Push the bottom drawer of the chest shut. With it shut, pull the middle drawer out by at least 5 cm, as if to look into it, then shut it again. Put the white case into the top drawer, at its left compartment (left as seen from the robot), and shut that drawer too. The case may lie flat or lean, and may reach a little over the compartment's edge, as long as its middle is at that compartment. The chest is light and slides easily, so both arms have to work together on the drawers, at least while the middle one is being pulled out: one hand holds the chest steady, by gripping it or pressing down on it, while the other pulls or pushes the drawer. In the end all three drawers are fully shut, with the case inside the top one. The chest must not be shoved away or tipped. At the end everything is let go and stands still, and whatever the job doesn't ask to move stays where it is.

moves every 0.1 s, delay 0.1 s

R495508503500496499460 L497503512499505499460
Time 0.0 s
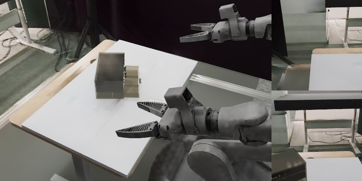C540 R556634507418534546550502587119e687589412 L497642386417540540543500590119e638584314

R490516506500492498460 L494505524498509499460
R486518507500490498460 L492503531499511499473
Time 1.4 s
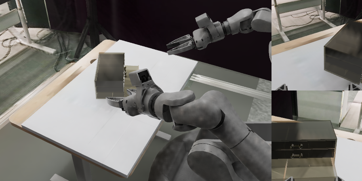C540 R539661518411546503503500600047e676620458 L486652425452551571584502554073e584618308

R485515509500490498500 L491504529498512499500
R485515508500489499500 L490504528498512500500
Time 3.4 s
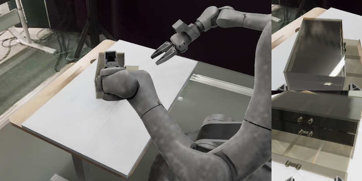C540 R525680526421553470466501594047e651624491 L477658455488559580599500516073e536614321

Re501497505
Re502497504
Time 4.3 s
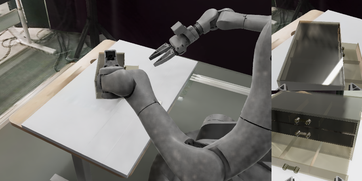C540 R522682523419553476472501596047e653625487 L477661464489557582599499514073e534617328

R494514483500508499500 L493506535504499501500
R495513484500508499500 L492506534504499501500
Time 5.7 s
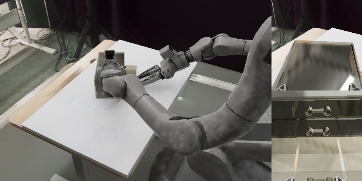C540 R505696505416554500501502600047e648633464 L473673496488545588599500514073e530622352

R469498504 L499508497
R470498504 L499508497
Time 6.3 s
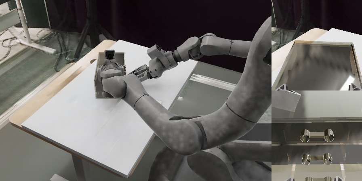C540 R493696505416554500501502600047e637635466 L473673496488545588599500514073e530622352

R496499502 L499508497
R502494502 L499508497
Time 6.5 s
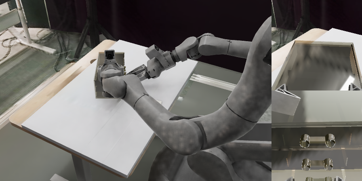C540 R492696505415553500501502600047e637635466 L473673496488545588599500514073e530622352

R503489502 L500508497
R504488502 L500508497
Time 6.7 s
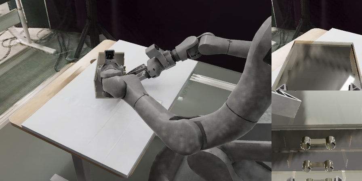C540 R492693505415553500502502600047e637635466 L473673496488545588599500514073e530622352

R505492501 L499508497
R504496500 L499508497
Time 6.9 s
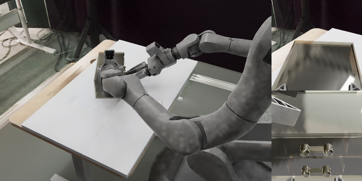C540 R493691506415553501502501600047e638635466 L473673496488545588599500514073e530622352

R501497500 L500508497
R499496501 L500508497
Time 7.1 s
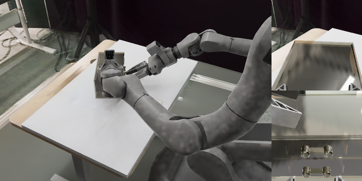C540 R493691505416553501502501600047e638635466 L473673496488545588599500514073e530622352

R498494501 L500508497
R497493502 L500508497
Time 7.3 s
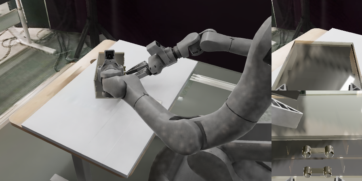C540 R493690505416554500501501600047e638635466 L473673496488545588599500514073e530622352

R497493502 L500508497
R497494502 L500508497
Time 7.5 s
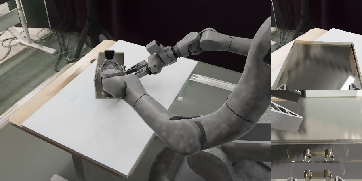C540 R492689505416554500501501600047e638635466 L473673496488545588599500514073e530622352

R498496502 L500508497
R499497502 L500508497
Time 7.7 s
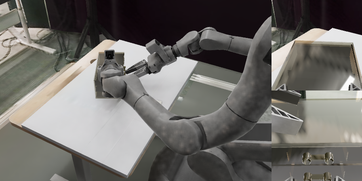C540 R492689505416554500501501600047e638635466 L473673496488545588599500514073e530622352

R499498501 L500508497
R499498501 L500508497
L500508497
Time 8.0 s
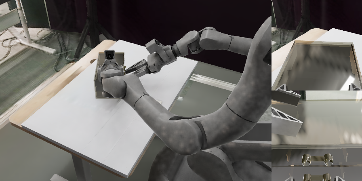C540 R492689505416554501502501600047e638635466 L473673496488545588599500514073e530622352

L500508497
L500508497
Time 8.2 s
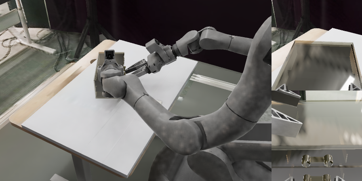C540 R492688505416554501502501600047e638635466 L473673496488545588599500514073e530622352

L500508497
L500508497
L500508497
L500508497
L500508497
L500508497
R500500501500500500480 L500507497
R500500502500500500480 L499505497
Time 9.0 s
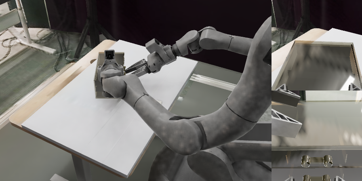C540 R492688506416554501502501600036e637635467 L473673496488545588599500514073e530622352

R500501502500500500491 L500504497
R500501500500500500494 L500503497
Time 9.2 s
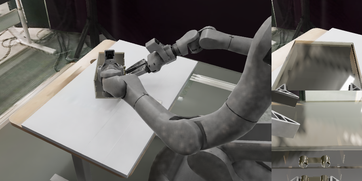C540 R492688506416554501502501600033e637635467 L473673496488546588599500514073e530622352

R500501500500500500494 L499503497
R500501500500500500494 L499503497
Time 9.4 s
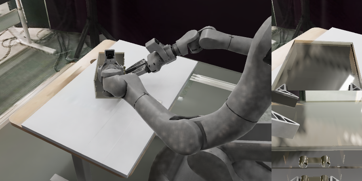C540 R492688506416554501502501600033e637635467 L473673496488546588599499514073e530622352

R511501500500500500504 L499503497
R522500500 L499504497
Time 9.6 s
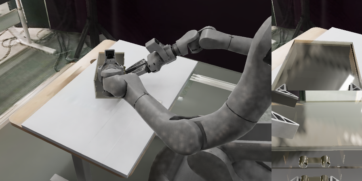C540 R493688506416554500502502600033e639635467 L473673496488546588599499514073e530622352

R526501499 L498504498
R522501499 L498503498
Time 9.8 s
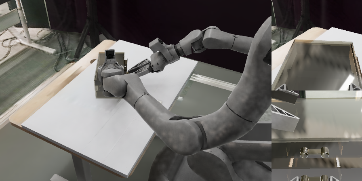C540 R498688506416554500502502600033e643634466 L473673496488546588599499514073e530622352

R518501499 L498503498
R511501499 L498503498
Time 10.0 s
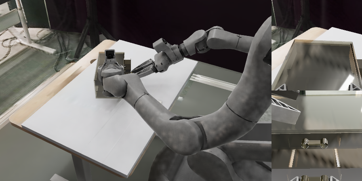C540 R502688506416554500502502600033e646634465 L473673496488546588599499514073e530622352

R509501499 L499503498
R509500499 L499503498
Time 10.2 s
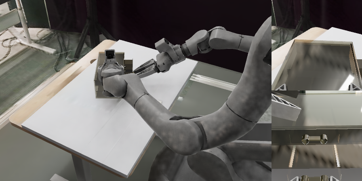C540 R503688506416554501502502600033e647633465 L473673496488546588599499514073e530622352

R509501499 L498503498
R508501499 L498503498
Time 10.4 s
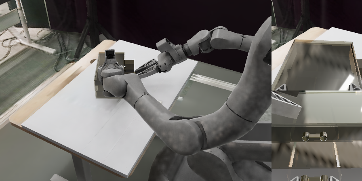C540 R505688506416554501502502600033e649633465 L473673496488546588599500514073e530622352

R507501499 L499503498
R507501499 L499503498
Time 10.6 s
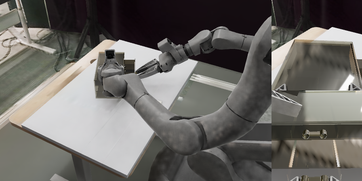C540 R506688506416554501502502600033e650633465 L473673496488546588599500514073e530622352

R507500499 L499503498
R507501499 L499503498
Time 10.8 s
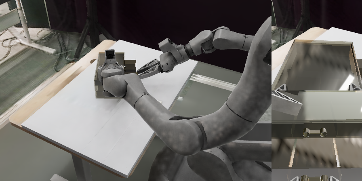C540 R507688506416554501502502600033e651633464 L473673496488546588599500514073e530622352

R504501499 L499503498
R502501499 L499503498
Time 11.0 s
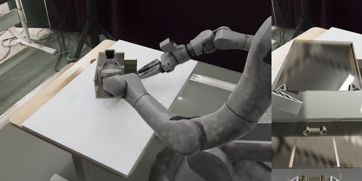C540 R508688506416554501502502600033e652632464 L473673495488546588599500514073e530622352

L499503498
L499503498
L499503498
L499503498
L499503499
L499503499
L499503498
L499503498
L499503499
L499503499
L499503498
R489500500 L499503498
R478500500 L499503499
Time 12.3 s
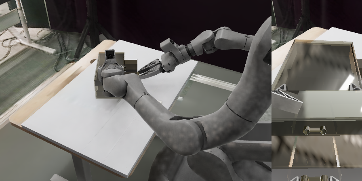C540 R507688506415553501502501600033e650633464 L473673495488546588599500514073e530622352

R472500500 L499503499
R472500500 L499503498
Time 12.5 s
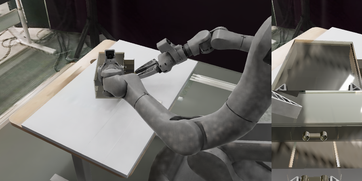C540 R501688506415553501502501600033e646634465 L473673495488546588599500514073e530622352

R475500500 L499503499
R478500500 L499503499
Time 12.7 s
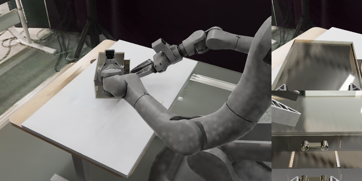C540 R496688506415553501502501600033e641635466 L473673495488546588599500514073e530622352

R483500500 L499503499
R487500500 L499503499
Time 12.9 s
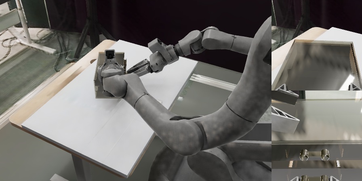C540 R493688506415553501502501600033e638635467 L473673495488546588599500514073e530622352

R492500500500500500515 L501489494497500499500
R496500500500500500515 L503475490493500499500
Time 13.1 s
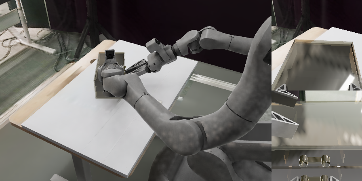C540 R492688506416553500501502600037e638635467 L473673494488548587599499515073e529621351

R501497501500500500510 L514475485490502500500
R504494501 L523482482489504501500
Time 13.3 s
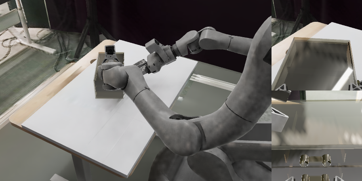C540 R492688505416554500501502600046e638635467 L475668491489554583599499514073e528620350

R507494502 L527489480488505500500
R504490501 L526490480489505500500
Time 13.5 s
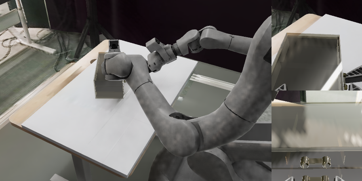C540 R493687506415553500501501600046e638635467 L481666487492562578599500511073e526618349

R501486501 L526491480489505501500
R499483501500501500500 L528492479489505501500
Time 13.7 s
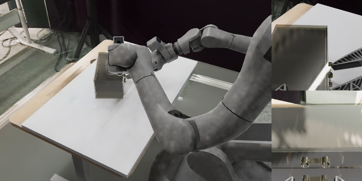C540 R493684506416554500501501600046e639635467 L487666482495568573600500507073e523616348

R499488501 L518492487493503501500
R496493501 L517493487493503501500
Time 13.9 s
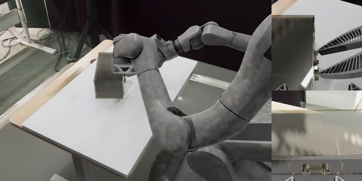C540 R493682505416554501502501600046e639635467 L491664479496573568600501505073e521614348

R494495502 L525495482490504500500
R492493502 L527493479489505500500
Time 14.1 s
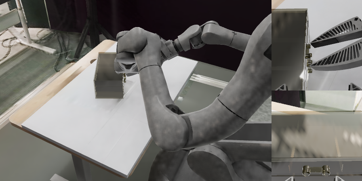C540 R493682506416554501502501600046e638635467 L497664475498578563600501502073e518611348

R494494501 L517493487493503500500
R496496501 L512500480492503502500e466448488
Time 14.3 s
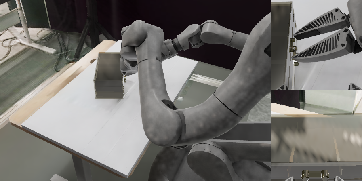C540 R492681506416554501502501600046e638635468 L502664474501579561600499499073e513604347

R497497501 L517507472491505502500e475457489
R498497500 L517509471492507503500e483468490
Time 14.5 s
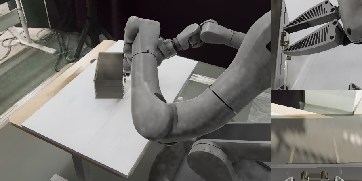C540 R492681506416554501502501600046e637635468 L507667469504584555600499495073e508597345

R498497500 L511513480497507503500
R498498500 L514520486500508501500
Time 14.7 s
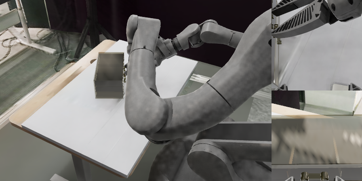C540 R492681506416554501502501600046e637635468 L511672463505586551599501489073e506592342

R498498500 L515525485501508500500
L508515491501506500500e496485489
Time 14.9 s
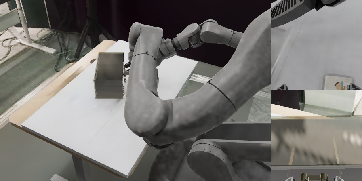C540 R491680506416554501502501600046e637635468 L514677460508586551599501484073e506590339

L509517492501506500500e496487492
L507517493501506500500
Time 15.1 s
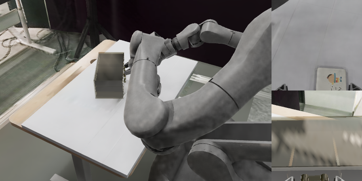C540 R491680506416554501502501600046e637635468 L515680459510586551598501480073e506589338

L509519491501506500500
L507515493501505500500
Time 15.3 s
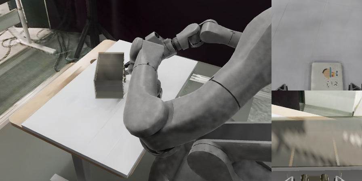C540 R491680506416554501502501600046e637635468 L516684457511586551597501476073e506588337

L506510496501504499500
L504509500
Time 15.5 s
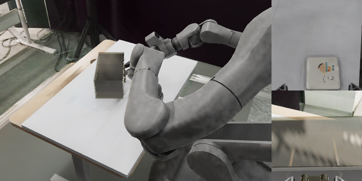C540 R491680506416554501502501600046e637635468 L518687455513585550596501473073e506588336

L503510503
L505509503
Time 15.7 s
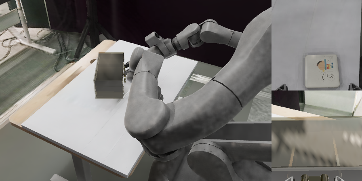C540 R491680506416554501502501600046e637635468 L517689455513585550596501473073e506588336

L505507504
L504505504
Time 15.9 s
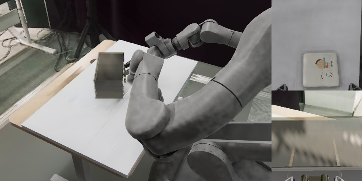C540 R491680506416554501502501600046e637635468 L518691455514585550596501473073e506589336

L503504504
L503504504
